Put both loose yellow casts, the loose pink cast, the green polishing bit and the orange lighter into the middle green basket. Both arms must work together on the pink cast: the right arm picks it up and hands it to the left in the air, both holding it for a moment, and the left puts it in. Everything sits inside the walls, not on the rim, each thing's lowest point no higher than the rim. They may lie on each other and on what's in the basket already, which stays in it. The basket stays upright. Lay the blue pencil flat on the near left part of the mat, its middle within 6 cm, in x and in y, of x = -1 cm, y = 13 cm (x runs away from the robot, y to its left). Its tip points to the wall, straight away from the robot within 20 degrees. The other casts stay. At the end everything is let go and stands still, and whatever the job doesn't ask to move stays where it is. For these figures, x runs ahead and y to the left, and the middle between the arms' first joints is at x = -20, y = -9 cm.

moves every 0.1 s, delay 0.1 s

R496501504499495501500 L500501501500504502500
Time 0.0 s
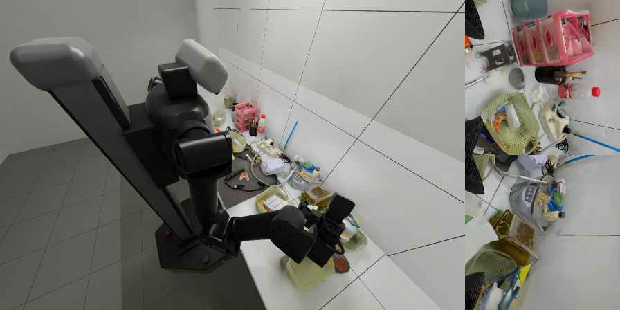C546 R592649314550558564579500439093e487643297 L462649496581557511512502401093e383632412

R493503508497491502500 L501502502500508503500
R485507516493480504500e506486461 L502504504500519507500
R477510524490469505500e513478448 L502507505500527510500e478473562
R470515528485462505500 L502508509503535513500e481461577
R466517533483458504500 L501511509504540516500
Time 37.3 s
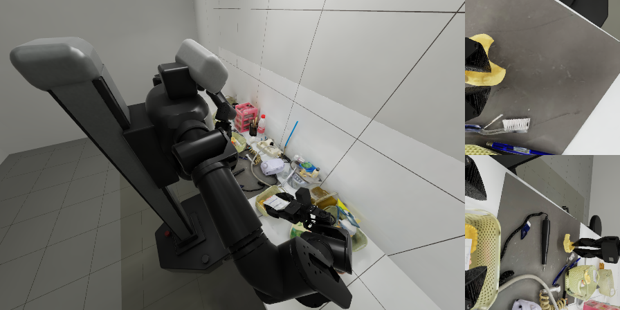C546 R546672337447553566578500562081e524592257 L489696432499600500551500586016e456583484

L502498500
L502498500
L502499500
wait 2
L503493502
L504487504500499500490
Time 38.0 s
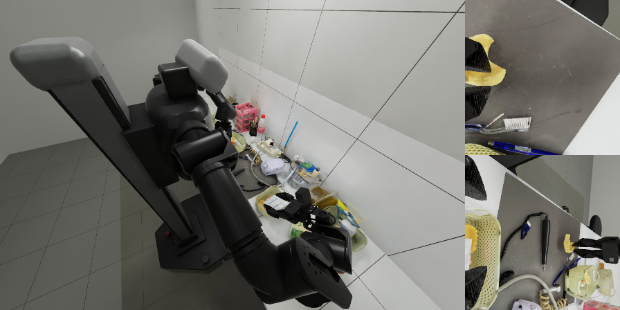C546 R546672337447553566578500562081e524592257 L490695432500600500551500586016e456581484

L507471508
L509459512500498500490
L518452521501497499490
L522450529501496498490
L531465541501494498490
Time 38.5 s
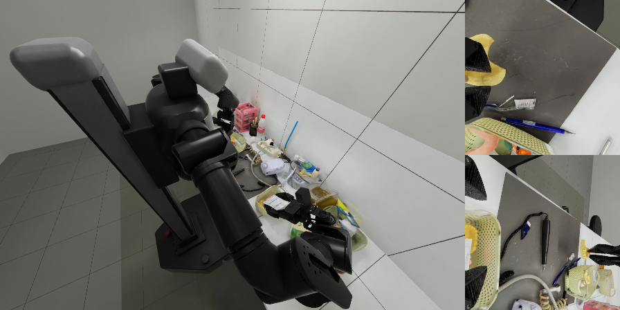C546 R546672337447553566578500562081e524592257 L493678438498600500549501587016e453572486

L536480551500493499490
L536493554500493499490
L537498553501492499490
L526512539500494500490e513497495
L518524526500496500490e515501494
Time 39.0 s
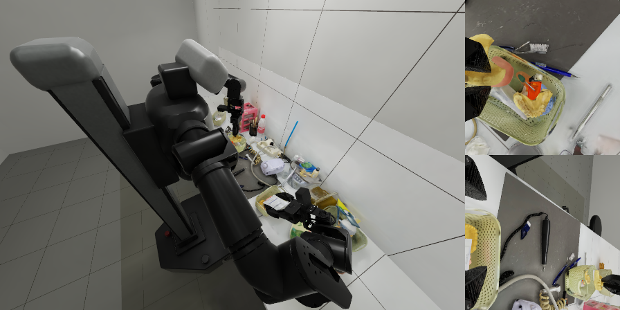C546 R546672337447553566578500562081e524592257 L511671463501600500539500592015e453567486

L505534514
L500539504
L496531498
L496520498
L499509499
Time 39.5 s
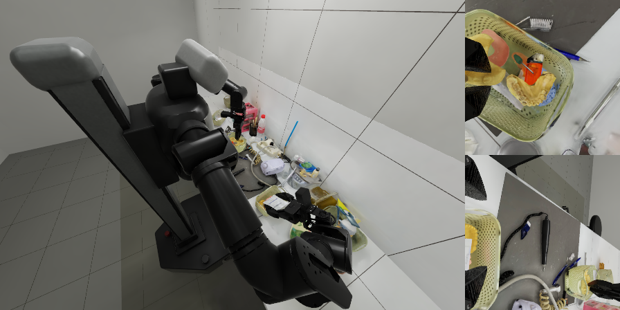C546 R546672337447553566578500562081e524592257 L514685468500600500537500593015e457571484

L499504499
hold
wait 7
L500500500500500500514
L500500500500500500513
L500499500500500500510
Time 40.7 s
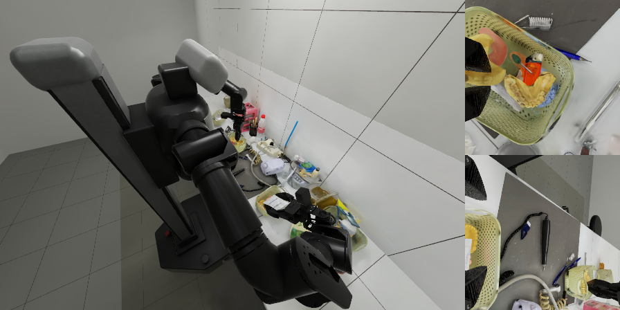C546 R546672337447553566578500562081e524592257 L514687468500600500537500593019e458572484

L500497500
L500492500
L500487500
L497474501500501499500
L494464502500501498500
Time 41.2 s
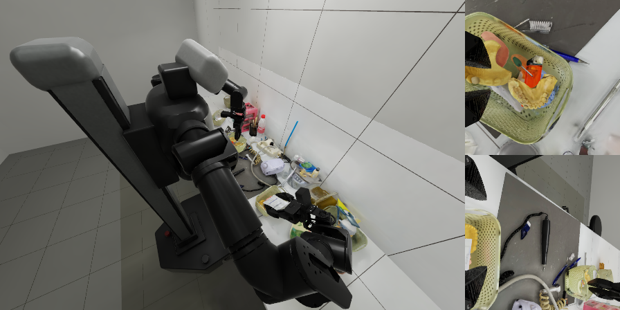C546 R546672337447553566578500562081e524592257 L513683467499600500537501593026e455571485

L481473505498505494500
L466487506496509490500
L443501506493511488500
L437507506492513488500
L453506500494507493500
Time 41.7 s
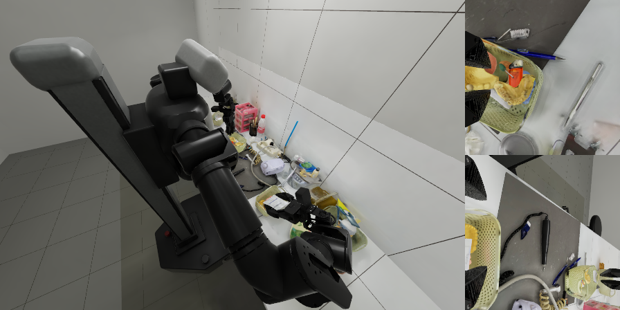C546 R546672337447553566578500562081e524592257 L501675471513599495549498587026e430568491

L465517496494506494500
L467528501493510491500
L467545500493506495500
L480552498495503497500
L492538500498502499500
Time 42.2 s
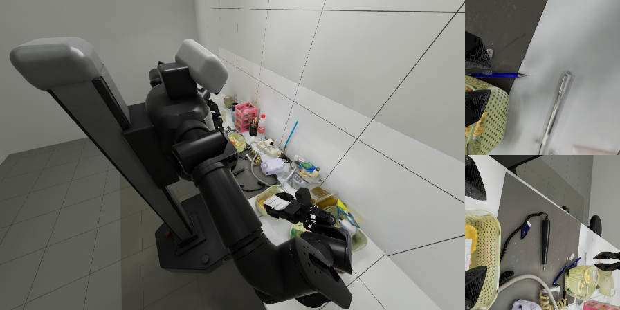C546 R546672337447553566578500562081e524592257 L483689472526594479563500577026e399577485

L493526501
L499511501
L499504501
hold
hold
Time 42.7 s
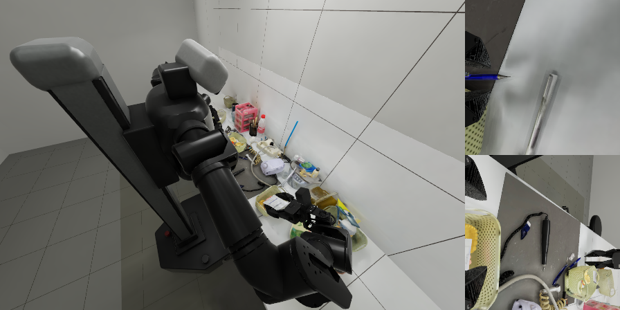C546 R546672337447553566578500562081e524592257 L481698472526594478564501577026e404577487

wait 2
L501508497500499499500
L502515494500498499500
L500518494
L502516496
L501509498500500501474
L499503499500500501474
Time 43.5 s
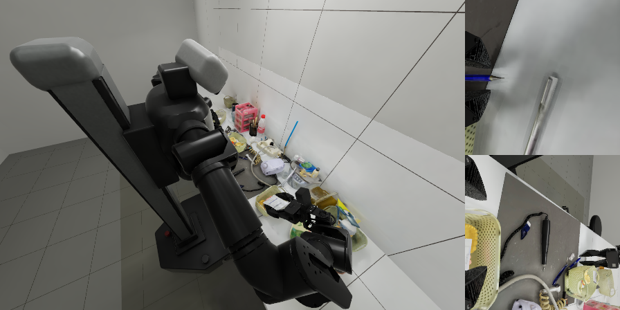C546 R546672337447553566578500562081e524592257 L482704470527594479563500578026e409578488

L499501500500500500483
L500501500500500500493
L499500501500500500493
L499500501500500500493
L497494502
L494488503
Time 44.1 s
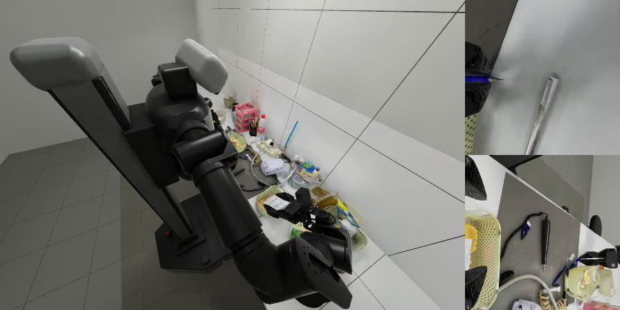C546 R546672337447553566578500562081e524592257 L482704470527594478563500578008e409578488

L497487491
L501489479500502499493
L503490457500504499493
L503490444500505499493
L503491443499508500493
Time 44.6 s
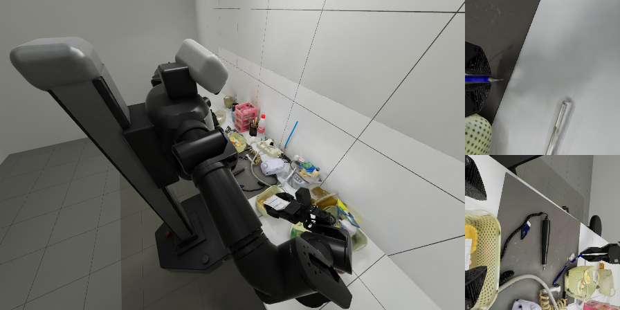C546 R546672337447553566578500562081e524592257 L480700459526594479564499577008e406578488

L502493455499509500493
L502496473499518499493
L500498486499526499493
L500499495500536500493
L500499497501544500493
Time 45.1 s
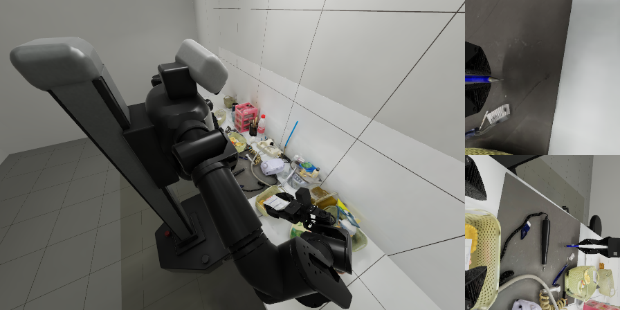C546 R546672337447553566578500562081e524592257 L480698443517594470586500550008e416577489

L500500499501546500493
L499500499501547500493e553483502
L500500501501548500493e565479498
L499500503502548501493
L500501503502546500493
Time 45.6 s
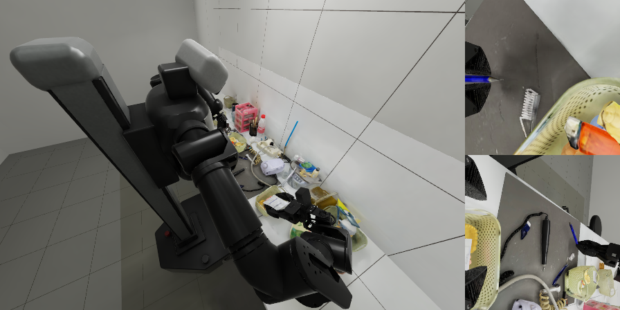C546 R546672337447553566578500562081e524592257 L479697440489594467594499467008e440570488

L501500501501544500493e605458455
L499507505502537501493
L497515511504531501493
L495517510503518502493e556498444
L495513509503508502493
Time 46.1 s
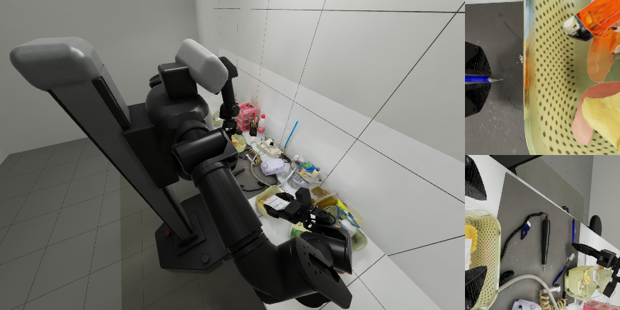C546 R546672337447553566578500562081e524592257 L480701439473594479556498417008e482558465

L497508504
L499502501
hold
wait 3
L500500500500500500514
L500500500500500500512
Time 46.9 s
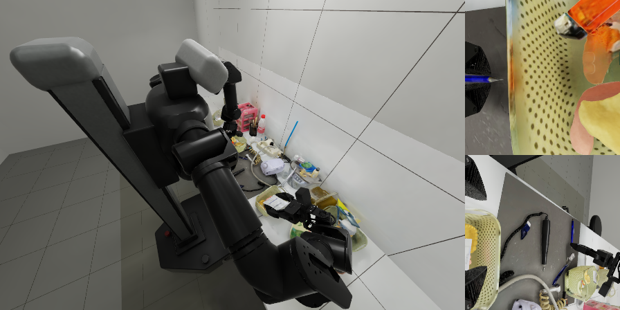C546 R546672337447553566578500562081e524592257 L479704441471594482553500415009e487560460

L501498500500500500509
L501497500
L500492500
L499488500
L499475500504500495532
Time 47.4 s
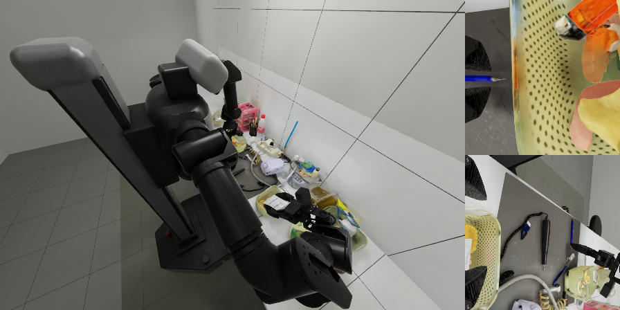C546 R546672337447553566578500562081e524592257 L479702441471594482552499415018e486556459

L500465500507500489532
L498458499509500485524
L497458500512500482509
L495468498509500487500
L493479496504500493500
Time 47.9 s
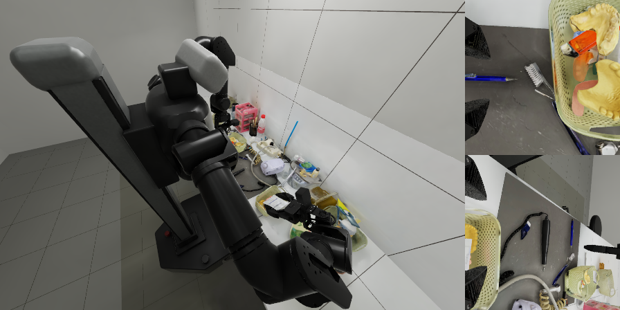C546 R546672337447553566578500562081e524592257 L481685442495600497553500415049e480536456

L498491499502500496500
L498497499
hold
hold
hold
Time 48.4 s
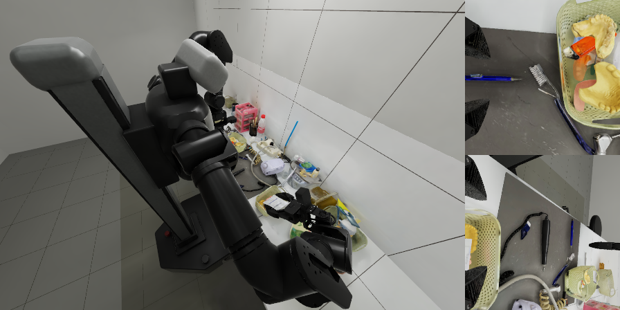C546 R546672337447553566578500562081e524592257 L480682441500600500553500415049e478531454

hold
hold
hold
hold
hold
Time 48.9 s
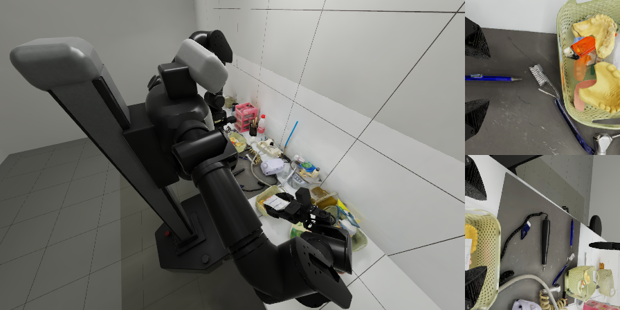C546 R546672337447553566578500562081e524592257 L480682441500600500553500415049e478531454

hold
hold
hold
hold
hold
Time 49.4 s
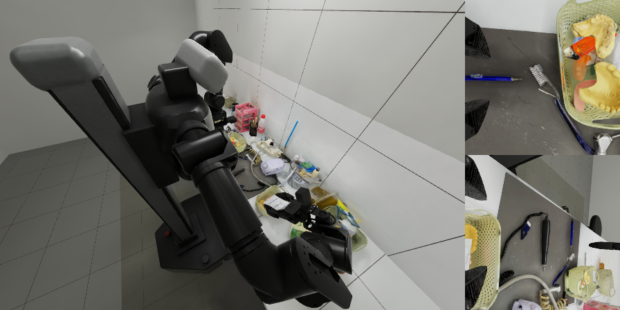C546 R546672337447553566578500562081e524592257 L480682441500600500553500415049e478531454

done
